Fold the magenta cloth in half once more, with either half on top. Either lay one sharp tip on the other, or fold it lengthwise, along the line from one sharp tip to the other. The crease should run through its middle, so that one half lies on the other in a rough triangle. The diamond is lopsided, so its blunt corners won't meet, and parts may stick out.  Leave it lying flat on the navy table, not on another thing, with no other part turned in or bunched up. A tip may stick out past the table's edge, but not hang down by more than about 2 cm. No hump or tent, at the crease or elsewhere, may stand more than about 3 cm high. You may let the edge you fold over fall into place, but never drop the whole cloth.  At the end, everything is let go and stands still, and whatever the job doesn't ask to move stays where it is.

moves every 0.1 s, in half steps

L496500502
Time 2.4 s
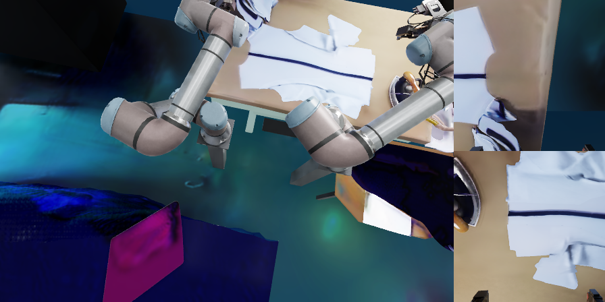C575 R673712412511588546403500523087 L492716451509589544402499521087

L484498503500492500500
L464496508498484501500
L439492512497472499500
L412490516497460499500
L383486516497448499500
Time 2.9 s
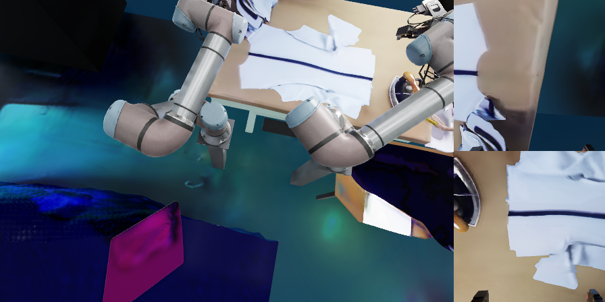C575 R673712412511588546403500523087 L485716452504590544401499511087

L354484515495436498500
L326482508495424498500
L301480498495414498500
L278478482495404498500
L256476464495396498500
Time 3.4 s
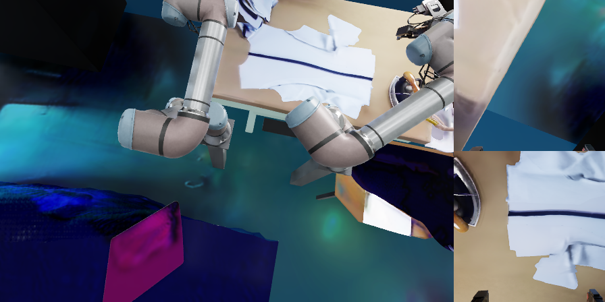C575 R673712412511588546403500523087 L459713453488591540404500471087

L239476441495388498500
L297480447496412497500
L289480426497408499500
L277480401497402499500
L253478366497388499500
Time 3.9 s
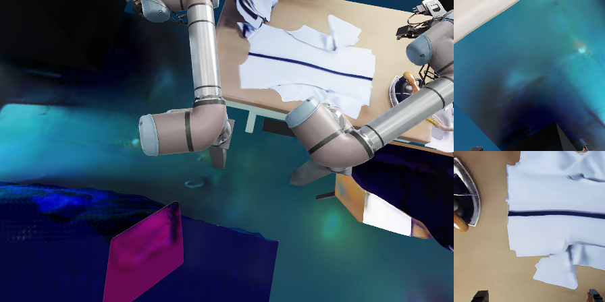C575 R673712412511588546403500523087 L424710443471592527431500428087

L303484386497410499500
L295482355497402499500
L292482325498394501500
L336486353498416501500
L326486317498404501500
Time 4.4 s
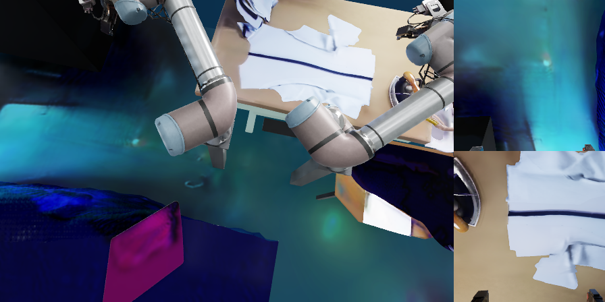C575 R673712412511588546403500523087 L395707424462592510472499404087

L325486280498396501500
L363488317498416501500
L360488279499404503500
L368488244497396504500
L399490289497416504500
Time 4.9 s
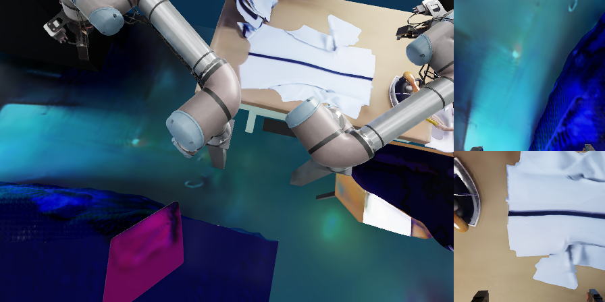C575 R673712412511588546403500523087 L371706390462592488526498403087

L405490253497408504500
L420490223497400504500
L441492275497420504500
L452492243497412504500
L470492221495406504500
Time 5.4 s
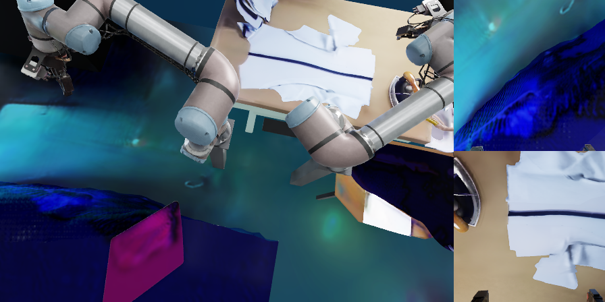C575 R673712412511588546403500523087 L359704353471591470567497426087

L483494275495426504500
L499494250495418504500
L518496236494416505500
L519496291495432504500
L536496274495428503500
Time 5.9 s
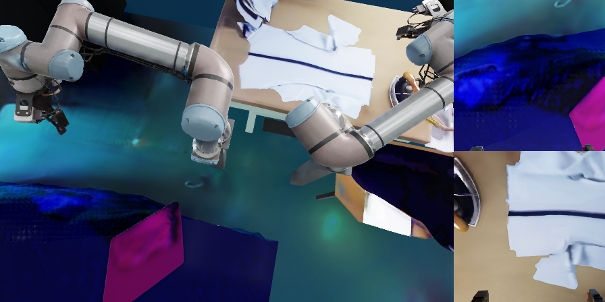C575 R673712412511588546403500523087 L358704319483590459590498457087

L551498269495426503500
L565498258493422503500
L579498258493422503500
L587498274493426503500
L588500300493434503500
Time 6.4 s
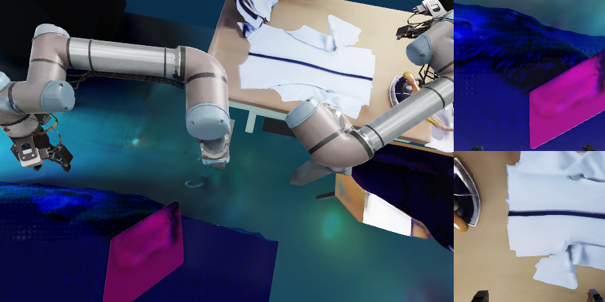C575 R673712412511588546403500523087 L367703284499588453600499494087

L581500332495444503500
L570500369495456503500
L552500406496468502500
L534500441498480501500
L519500466498488501500
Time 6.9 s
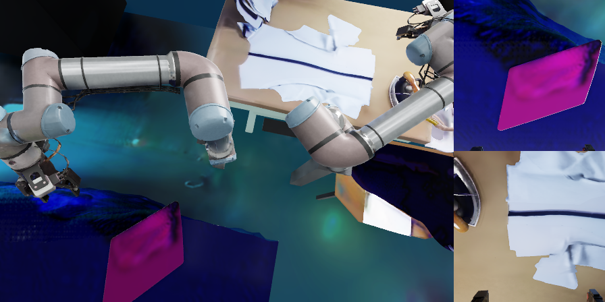C575 R673712412511588546403500523087 L378703262510587451598500520087

L509500482500494500500
L505500491
L502500495
hold
hold
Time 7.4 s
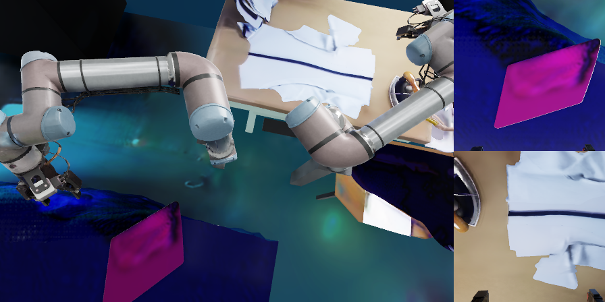C575 R673712412511588546403500523087 L379703261511587451598500522087

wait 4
L497506499500498500500
L491520495502490504500
L482544486503480510500
L472574478505466515500
L464608466509452522500
L457640456510438526500
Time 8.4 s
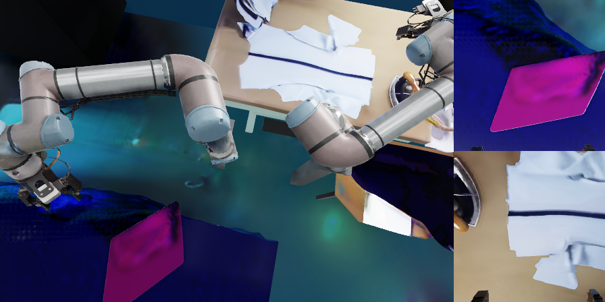C575 R673712412511588546403500523087 L376711258511588455594505534087

L454670447513426532500
L455696439515414535500
L459718433516406537500
L466736430518398538500
L478750426518390538500
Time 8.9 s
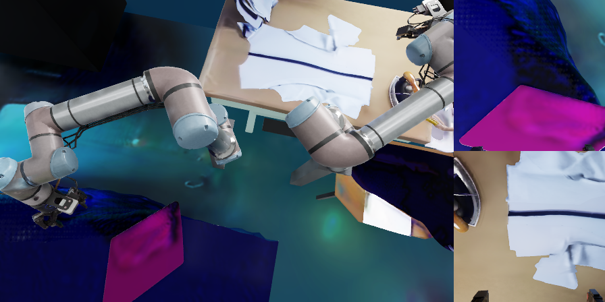C575 R673712412511588546403500523087 L369740249512594467568516572087

L487694444514414529500
L497700444516412528500
L506704444516408528500
L517722443518400529500
L526732443518394529500
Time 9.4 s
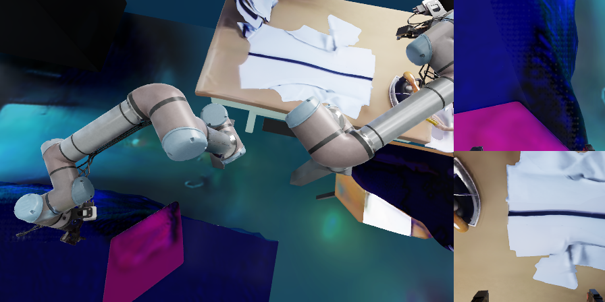C575 R673712412511588546403500523087 L368772240509598481522516596087

L535730448519394526500
L543718455520396524500
L546700462518404520500
L546678471517414516500
L545652478516426515500
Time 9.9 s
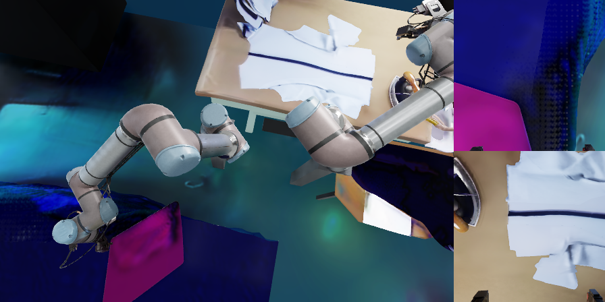C575 R673712412511588546403500523087 L373804233503600494469506595087

L539622484514440511500
L531588490511456508500
L520556495506472504500
L513532498504484503500
L507518501503492501500
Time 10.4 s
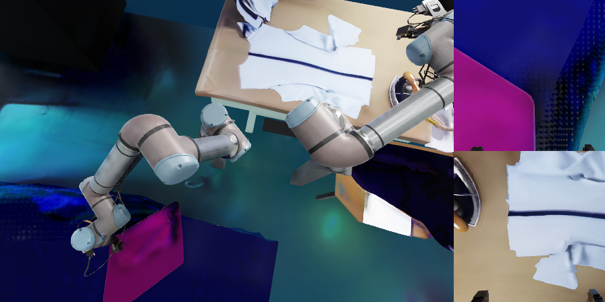C575 R673712412511588546403500523087 L377816231500600500449500586087

L504510500
L503506501
L503504501
hold
hold
hold
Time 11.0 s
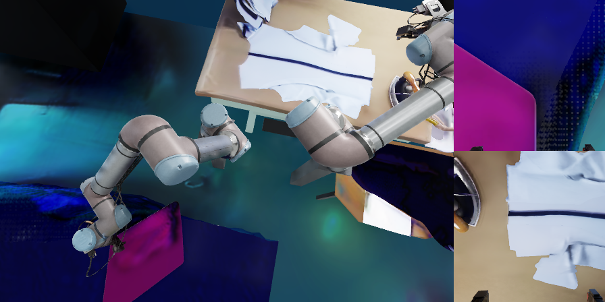C575 R673712412511588546403500523087 L378817231500600500448499585087

L500502500499500498460
L500504500497500499460
L499506498497498499460
L499504498
L499504498500500500473
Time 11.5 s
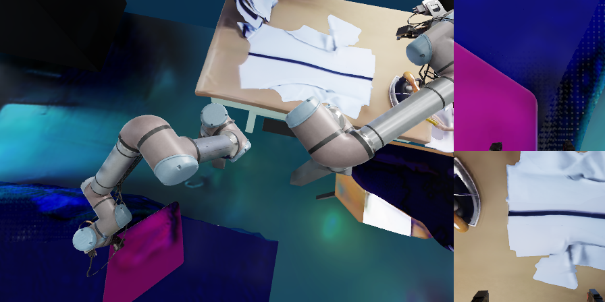C575 R673712412511588546403500523087 L378818231500600500448500585052

L500506500500500500487
L498506501
L498506501
L498506501
L498508501
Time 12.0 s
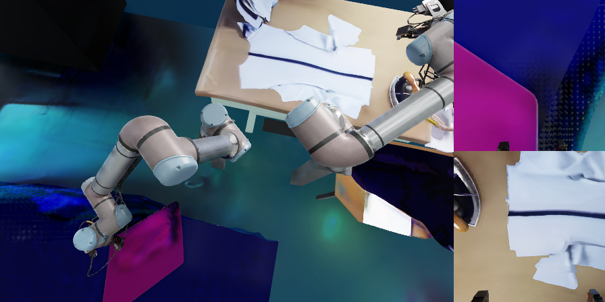C575 R673712412511588546403500523087 L378819231500600500447500585045

L498508501
L498508501
L498508501
L500506500
L500506500
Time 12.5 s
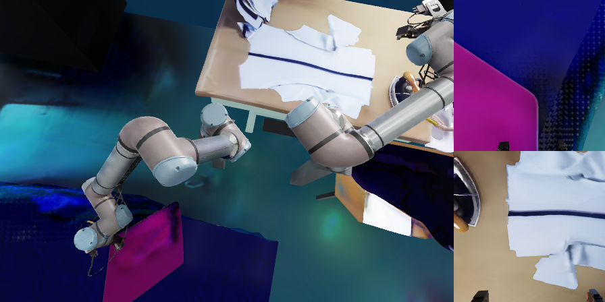C575 R673712412511588546403500523087 L378820231500600500447500585045

L498506501
L498508501
L498508501
L498508501
L498508501
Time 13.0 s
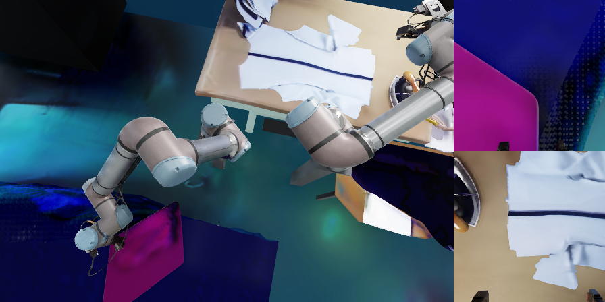C575 R673712412511588546403500523087 L378821231500600500447500585045

L500500500
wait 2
L501496502
L501494502
L501492502
L501490502
L500490500
L497490499
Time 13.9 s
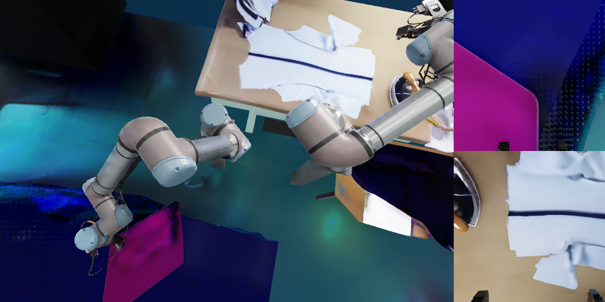C575 R673712412511588546403500523087 L378821231501600500447500585045

L497490499500500500460
L496492497498500501460
L496492497498500501460
L496492497
L497494499500500500470
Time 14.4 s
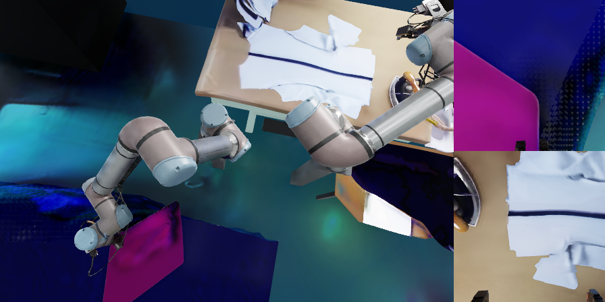C575 R673712412511588546403500523087 L378820231501600500447501585015

L497496499500500500485
L497496499500500500490
L497498499500500500490
L500498500500500500490
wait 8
L506462499497498517491
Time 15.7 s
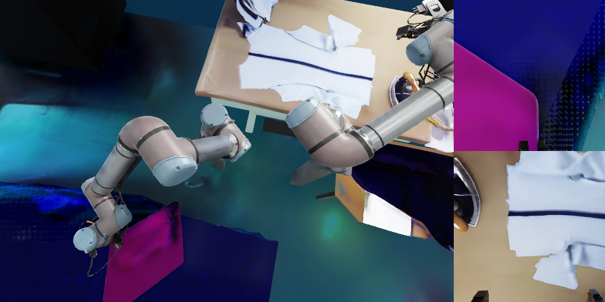C575 R673712412511588546403500523087 L378819231500600500447501585009

L510422497496498533490
L523386489491492546491
L536364483488490554491
L555356471487482557491
L571356464485476556491
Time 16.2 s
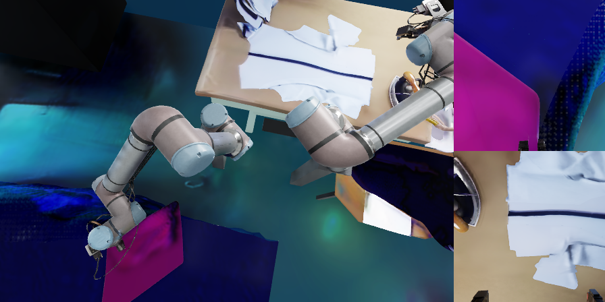C575 R673712412511588546403500523087 L382803229478597495444492583009

L592366451486468553490
L608378444486462549490
L597408449490466538490
L583434456493470528490
L565456464496476520490
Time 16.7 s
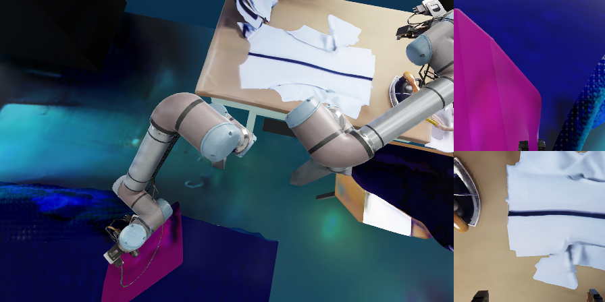C575 R673712412511588546403500523087 L396787222459589483434483573009

L554472470498480514490
L547478473499482512490
L543482475498484510490
L542484476498484510490
L533486482499486507490
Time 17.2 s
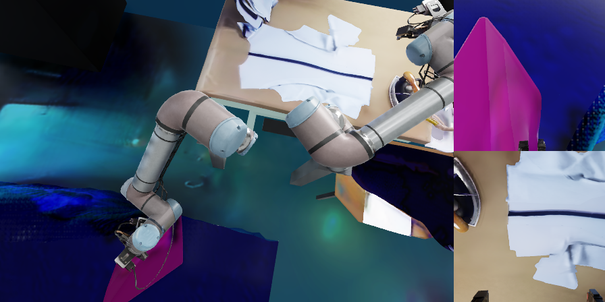C575 R673712412511588546403500523087 L403784218455587478428479567009

L535490481501486506490
L534494479501486506490
L538498477503484505490
L540500476503484505490
L542500476503484505490
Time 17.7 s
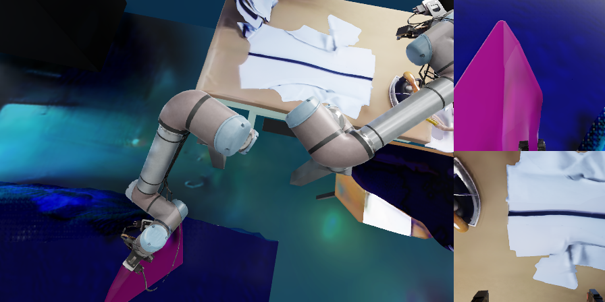C575 R673712412511588546403500523087 L409783215454585475424477561009

L543500475503482505490
L543502475503482505490
L534502479504486503490
L533506480504486503490
L533510480505486502490
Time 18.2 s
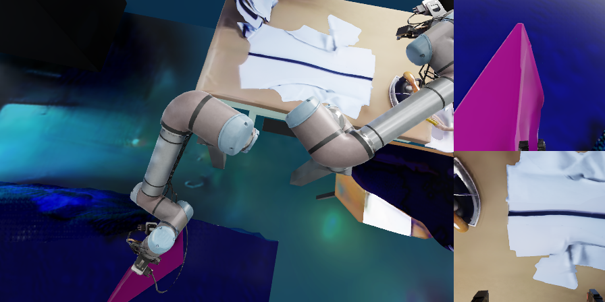C575 R673712412511588546403500523087 L415783211454585473420474554009

L536514478506486504490
L538516477508484503490
L539516475508484503490
L539516475508484503490
L539516475508484503490
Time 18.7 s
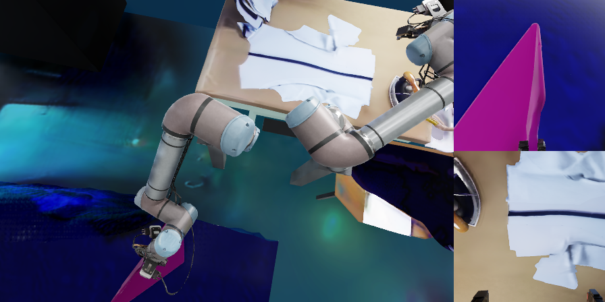C575 R673712412511588546403500523087 L420785208455585472416471546009

L532514478506488504490
L530516479508488503490
L530520479508488503490
L530524479511488504490
L532528478511488504490
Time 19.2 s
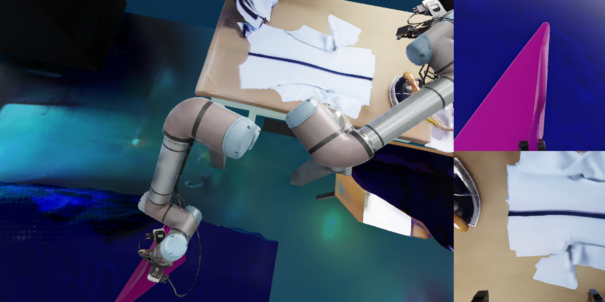C575 R673712412511588546403500523087 L425787205456586473414468540009

L533530477512488503490
L533530477512486503490
L533530477512486503490
L527524483511488504490
L525528483511490504490
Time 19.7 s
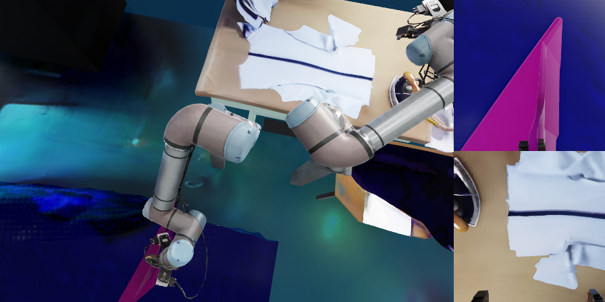C575 R673712412511588546403500523087 L430792202456586475412465532009

L524530484511492504490
L524534484512492503490
L525538483515492504490
L524538482515490504490
L524538482515490504490
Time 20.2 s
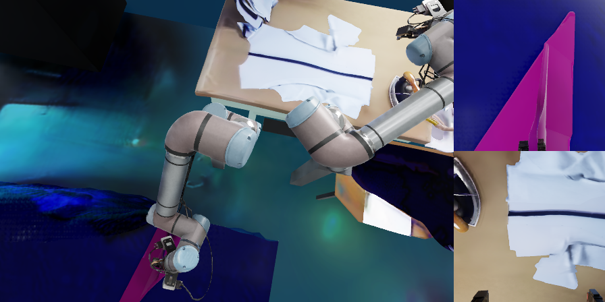C575 R673712412511588546403500523087 L434797200456587479411461525009

L523538482515490504490
L520532486512492503490
L516530488512494503490
L513530489511496504490
L511528490511496504490
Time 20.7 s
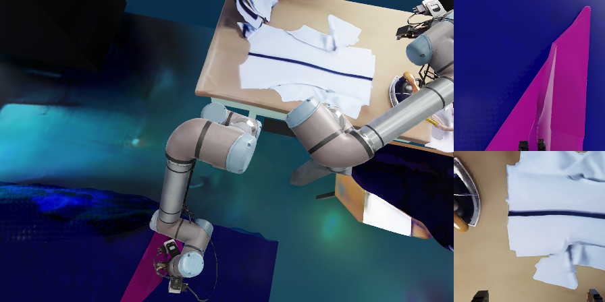C575 R673712412511588546403500523087 L437801198455588483411458519009

L509528491511496504490
L507526492511496504490
L507524492508498503490
L506522495508498503490
L506520495508498503490
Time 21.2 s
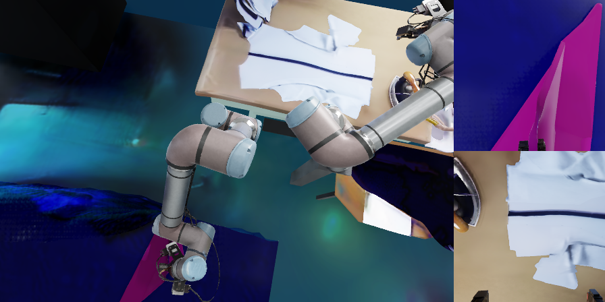C575 R673712412511588546403500523087 L438805197454588486412456516009

L505518496507498501490
L505518496505498502490
L505516496
L503514496505498502490
L503514496
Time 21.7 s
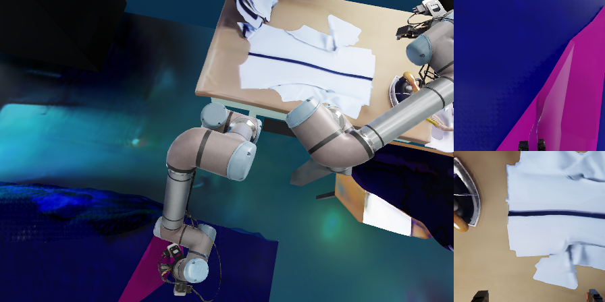C575 R673712412511588546403500523087 L439807197453588488412455514009

L502512495
L503510496
L503510496505498502490
L503510496
L503510496
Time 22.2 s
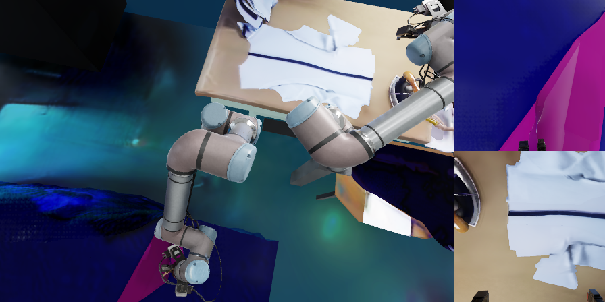C575 R673712412511588546403500523087 L440809196453588490412454512009

L501510497
L500510496
L500510496503500501490
L500510496
L503508496504500500490
